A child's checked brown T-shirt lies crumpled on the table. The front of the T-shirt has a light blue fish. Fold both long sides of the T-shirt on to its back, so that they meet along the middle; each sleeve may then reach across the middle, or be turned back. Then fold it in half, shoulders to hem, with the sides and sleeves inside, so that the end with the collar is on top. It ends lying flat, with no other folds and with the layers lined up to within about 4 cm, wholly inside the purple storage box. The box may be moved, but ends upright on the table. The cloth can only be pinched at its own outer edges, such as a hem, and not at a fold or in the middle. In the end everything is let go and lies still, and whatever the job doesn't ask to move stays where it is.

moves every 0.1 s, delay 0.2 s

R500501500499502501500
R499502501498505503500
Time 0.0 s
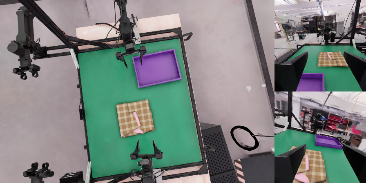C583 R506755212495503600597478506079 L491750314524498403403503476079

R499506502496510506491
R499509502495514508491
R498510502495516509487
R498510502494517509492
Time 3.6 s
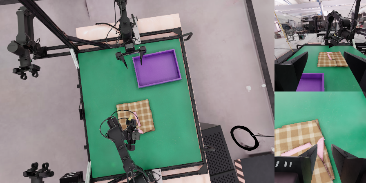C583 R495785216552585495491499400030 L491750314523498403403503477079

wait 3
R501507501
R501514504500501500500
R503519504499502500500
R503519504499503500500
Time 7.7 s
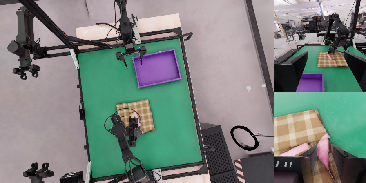C583 R497801218553584493488499401029 L491750314523498403403503477079

R500502499
hold
hold
hold
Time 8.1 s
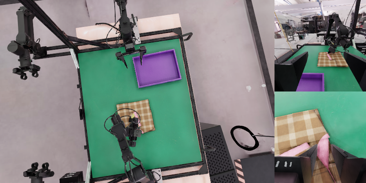C583 R497801218553584493488499401029 L491750314523498403403503477079

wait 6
R500502499
hold
R500496499500500500491
R500491499500501500491
R500493499500500500474
R500496500500500500479
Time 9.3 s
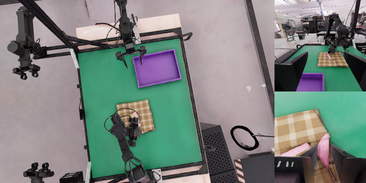C583 R497801218553585493488499401025 L491750314523498403403503477079

R500498501500500500489
R500498501501500500489
R500499501501500500489
hold
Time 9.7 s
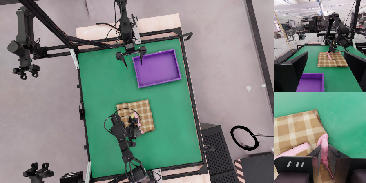C583 R496799218552585492487498401012 L491750314523498403403503477079

hold
hold
hold
hold
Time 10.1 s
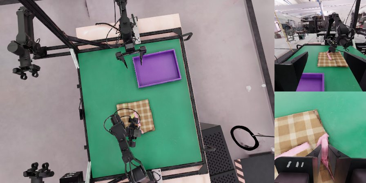C583 R496799218552585492488498401012 L491750314523498403403503477079

hold
hold
hold
hold
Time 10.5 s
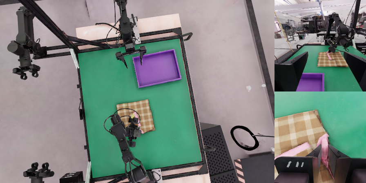C583 R496799218552585492487499401012 L491750314523498403403503477079

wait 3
R504498497500498499490
R509496493499496499490
R517492488500490498490
R524489485500486497490
R530491487500483497490
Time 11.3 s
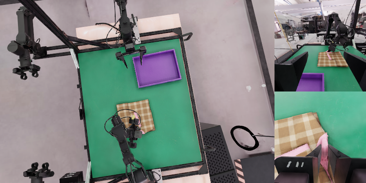C583 R499798216553584495491499400012 L491750314523498403403503477079

R533494490500481498490
R534496494500480499490
R534497496500479500490
R533498500500479500490
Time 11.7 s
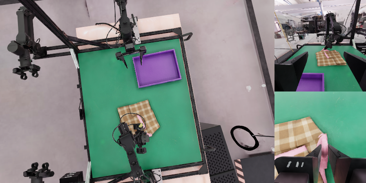C583 R512794211555583510519499402012 L491750314523498403403503477079

R531498504500479500490
R529497510500480500490
R527497513499479500490
R525496515500479500490
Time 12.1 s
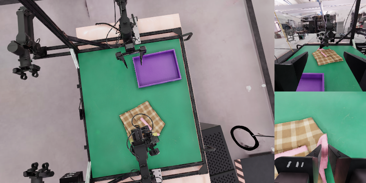C583 R524793212550584522543499410012 L491750314523498403403503477079

R524496516500479500490
R521493518500480499490
R518489521500480499490
R511481521501481498490
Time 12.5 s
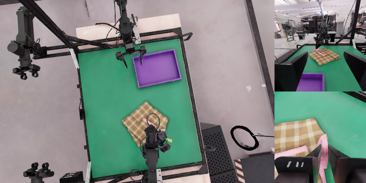C583 R534792218541584535567499425012 L491750314523498403403503477079

R505475520502483497490
R494463518505486493490
R487456514507489491490
R487463510506492493490
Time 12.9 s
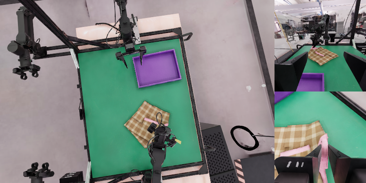C583 R537784226533582546583498444012 L491750314523498403403503477079

R491474506504495495490
R496488503501498498490
R499497501
hold
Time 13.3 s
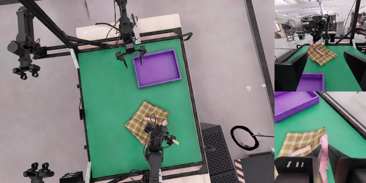C583 R533770231535576555588494453012 L491750314523498403403503477079

hold
hold
hold
hold
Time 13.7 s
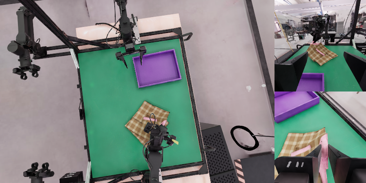C583 R533770231535576555588494452012 L491750314523498403403503477079

R493494502501499498490
R488489504501499497490
R475477509501499494490
R465467512501500493490
R458462514501500492490
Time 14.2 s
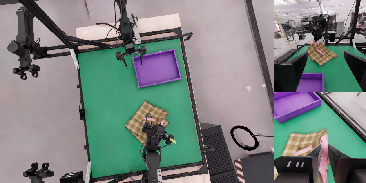C583 R529767232536575556588491454012 L491750314523498403403503477079

R458461514501500491490
R463469514501499492490
R468478513501499495490
R471483513501499496490
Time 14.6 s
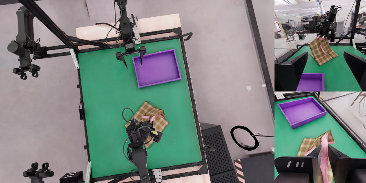C583 R513753238544569557587482455012 L491750314523498403403503477079

R481488508
R481493510500499498490
R474495514499500498490
R467493516499499498490
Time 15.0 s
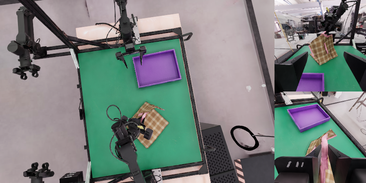C583 R502747243547566559587477456012 L491750314523498403403503477079

R478495511
R479497511499499499490
R472496514500498498490
R466496516499498498490
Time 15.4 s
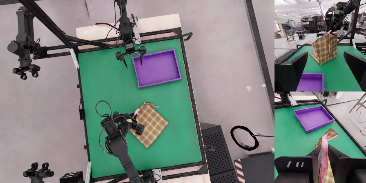C583 R492745248547566559587475458012 L491750314523498403403503477079

R478497511
R478503509499497498490
R472507510499495496490
R466509511498493496490
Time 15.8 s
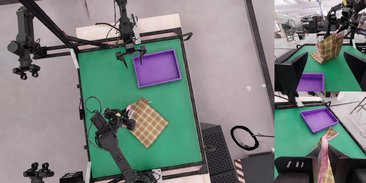C583 R482744254548565559587473460012 L491750314523498403403503477079

R479506507498496498490
R479509505498495497490
R473513506498493496490
R467517506497491495490
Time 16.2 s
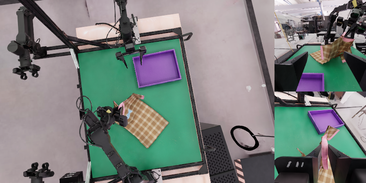C583 R471748257546565561589468467012 L491750314523498403403503477079

R478512505498494496490
R481515504499496495490
R478521504501496493490
R477522504501496492490
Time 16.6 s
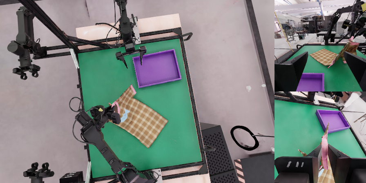C583 R461754260544564563589461477012 L491750314523498403403503477079

R482525503502497490490
R485527503504499489490
R488525501503499491490
R488525501503499491490
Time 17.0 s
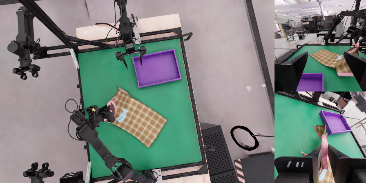C583 R452765261549556567584449480012 L491750314523498403403503477079

R487527502504500490490
R488524502504500490490
R489519501504499492490
R491516501503499494490
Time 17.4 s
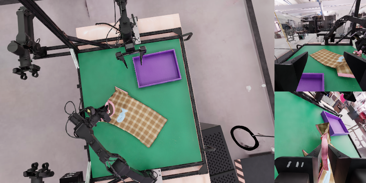C583 R447775261555546570577440479012 L491750314523498403403503477079

R492516501502499494490
R494512501502500495490
R495510501502500496490
R497506501
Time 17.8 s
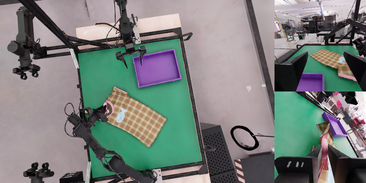C583 R444781262558539572572434478012 L491750314523498403403503477079

R496505500501500498490
R497505500
R498504501501500498490
R498503500
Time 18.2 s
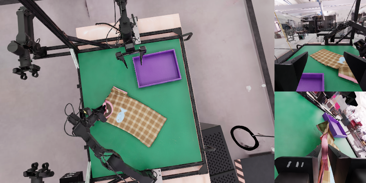C583 R443784262559536572570433477012 L491750314523498403403503477079

R498504501501500498490
R497503501
R498504500
hold
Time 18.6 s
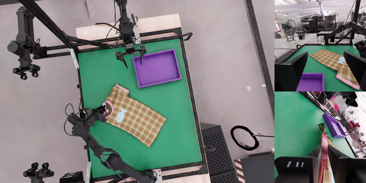C583 R442785262560534573568431476012 L491750314523498403403503477079

hold
hold
hold
hold
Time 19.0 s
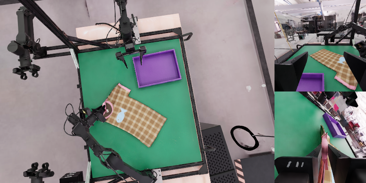C583 R442786262560534573568431476012 L491750314523498403403503477079

hold
hold
R500499500500500499521
R500500500500500499521
R499500500500500500517
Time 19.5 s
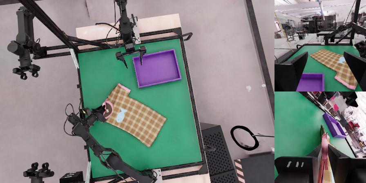C583 R442786262560534573568431476014 L491750314523498403403503477079

hold
hold
hold
hold
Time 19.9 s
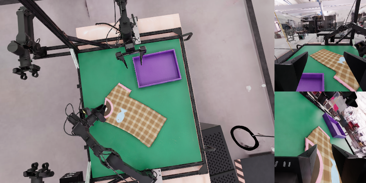C583 R442786262560534573568431476031 L491750314523498403403503477079

R503496497500501502500 L498502498502501499500
R505492493499501503500 L495504496505502499500
R508492491498502504500 L492506493507503498492
R508492491497502505500 L492507492509504498492
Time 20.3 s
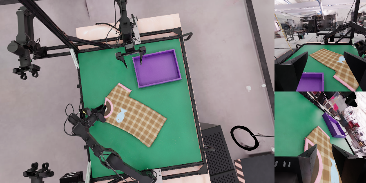C583 R443784261560535572569432476031 L490751313521501402402505479079

R509493492497503505500 L492508492509504498495
R507495494498502503500 L494505494507503498500
R508496494498502504500 L493506494506503498493
R510496493498502505500 L493506494507503498493
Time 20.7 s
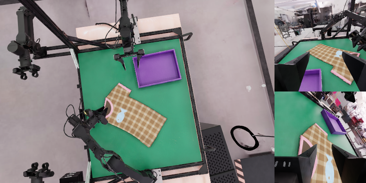C583 R446781258560541569572435475031 L486754310516512402402509485072

R511495492497503505500 L492507493508503498500
R512496492497503505500 L493506493508503498500
R508497494498502504500 L495505495506502499500
R509499495499501503500 L496504496505502499493
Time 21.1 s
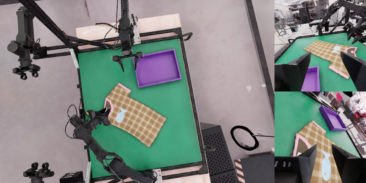C583 R449780255560546566575439475031 L484756308513520403401513489065

R511501496499502504500 L495505495506503499493
R513501495498502505500 L493506494507503498500
R515501495497503505500 L493506494507503498500
R514501495498502504500 L493506494507503498500
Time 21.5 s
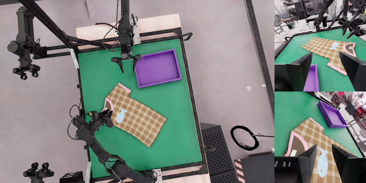C583 R454779253559551563578443474031 L481758306510528405401515494059

R513501495498502504500 L495506494506503498493
R513502496498502504500 L494505494506503499493
R513503496498502504500 L494505495506503499500
R514503496498502504500 L493505495506503498500
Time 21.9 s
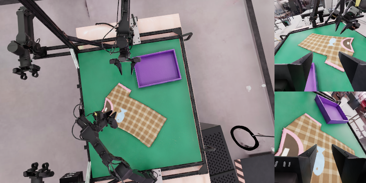C583 R460779251558557559580447472031 L478761303507537407402518500053

R514503496498502504500 L494506495507502498500
R511502496498502503500 L495504496505502499500
R511502497498502503500 L496504496505502499493
R512503496498502504500 L495505495505503499493
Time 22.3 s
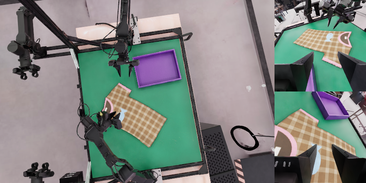C583 R465780250557560556582450471031 L476764301504546411402520506053

R513504496498502504500 L494505494506503498500
R514503496498502504500 L494506495506503498500
R514503496498502504500 L493506495507503498500
R510502496498501503500 L495505496505502499500
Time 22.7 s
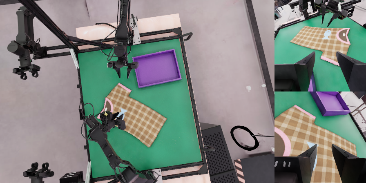C583 R470781248555565553583454470031 L474766300502553415403521511046

R510502496498501503500 L496504496505502499494
R512502496498502504500 L495504495505502499494
R514503496498502504500 L494504494506503499500
R514503496498502504500 L494505494506503498500
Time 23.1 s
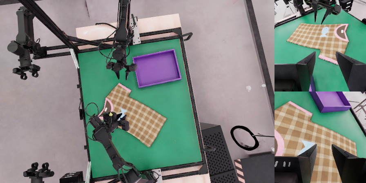C583 R475782247553569550585457469031 L472768298501559419404522515043

R513503496498502504500 L494505495506503498500
R510502497499502503500 L495504496505502499500
R511503496498502503505 L496504496505502499500
R512502496498502504505 L495505496506502499500
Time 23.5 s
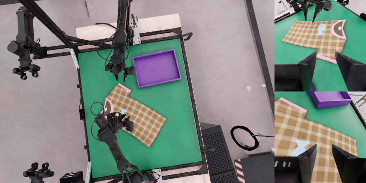C583 R481783245551573546586461466031 L469771296498566425405522522041

R514503496498502504500 L494506495506503498500
R514503496498502504500 L494506495506503498500
R514503496498502504500 L494506494506503498500
R511502497498501503500 L496504496505502499500
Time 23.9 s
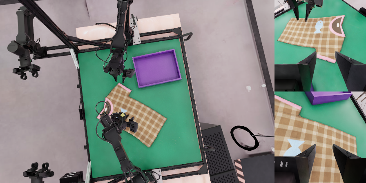C583 R486784243548577543587465465036 L467773294498572430406522526041

R510502497498501503500 L496504496505502499500
R512502496498502504500 L495504495506503499500
R514504496498502504500 L494506495507503499500
R514503496498502504500 L494505495506503499500
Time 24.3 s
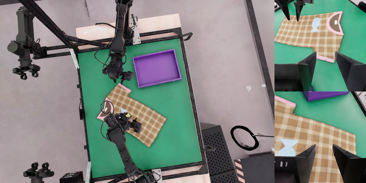C583 R490784242546580540588468464036 L465774292497576435407522531041

R514503496498502504500 L494505495506503498500
R510502496498501503500 L496504496505502498500
R510502497499501503500 L496504496505502499500
R512503496498502504500 L495505495505502499500
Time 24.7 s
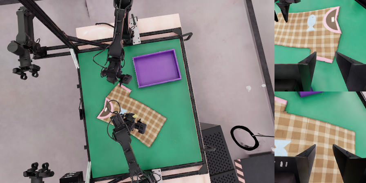C583 R496785240542583536588472462036 L462777291495582442409521536041

R514503496498502504500 L494505495506503498500
R513502496498502504500 L494505495506503498500
R513502496498502504500 L494506495507503499500
R510502497499501503500 L496504496505502499500
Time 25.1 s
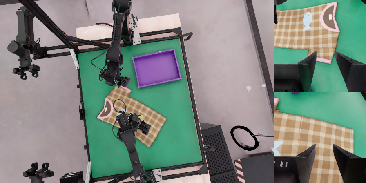C583 R501786239539586533588475460036 L460779289495586449411519541041

R511503497498502503500 L496504496505502499500
R512503496498502504500 L495505496505503498500
R514503496498502504500 L494505495506503499500
R514503496498502504500 L495505494506503498500
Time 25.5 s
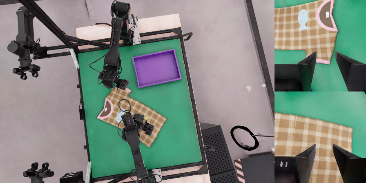C583 R506787237535589530588480457036 L458781287495590457413517546041

R513502496498502504500 L494505495507503499500
R509501497498501503500 L495504496505502499500
R510502496498501503500 L496504496505502499500
R512503496498502504500 L495505495506502498500
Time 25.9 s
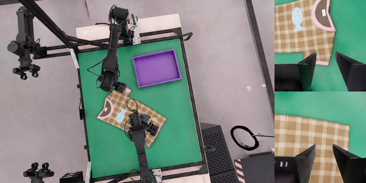C583 R511788236532591527588483455036 L456783285495593464415515550041

R515503496498502504500 L494505495506503498500
R514502496498502504500 L494506495506503499500
R513503495498502504500 L494506495506503499500
R510503496499501503500 L496504496505502499500
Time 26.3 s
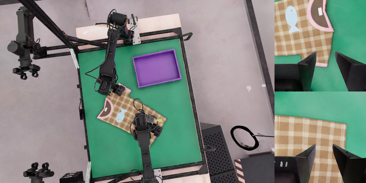C583 R517789234527593523587487453036 L453785283496596473417512555041

R510503496498501503500 L496504496505502499500
R512503497498502504500 L495505496506503498500
R513502497498502504500 L494506495506503498500
R512502496498502504500 L494505495506503499500
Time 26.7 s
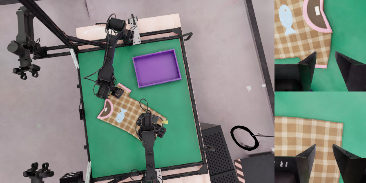C583 R521790233523595521587490451036 L451787282497598480419509558041

R510502497498501503500 L495504496505502499500
R509502497499501503500 L496504497505502499500
R505501499 L498502498503501499500
R505501498499501502500 L498502497503501499500
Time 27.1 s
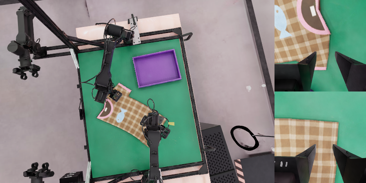C583 R526791231519597518586493449036 L449789280498599487421506561041

R505501499 L498503497504502499500
R506501498499501502500 L497504497504502499500
R506501498499501502500 L497503497503502499500
R505502498 L497503497503501500500
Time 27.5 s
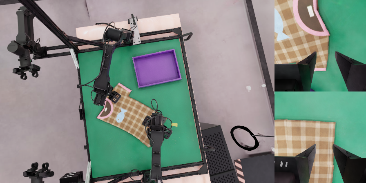C583 R528791231517597517585494448036 L448790279499600492422505563041

R505502499499500502500 L497502497503501500500
R505501499 L497502497503502499500
R504501498499501502500 L498502498503502499500
R503501498 L498502498503501499500
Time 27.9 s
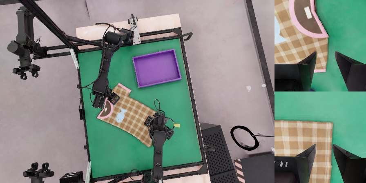C583 R530792230514598516585496447036 L447791278500600497424502565041

R504501499 L499502498
R504501500499500501500 L499502499502501500500
R504501499499501502500 L498501498
R504501499 L498501498502501499500
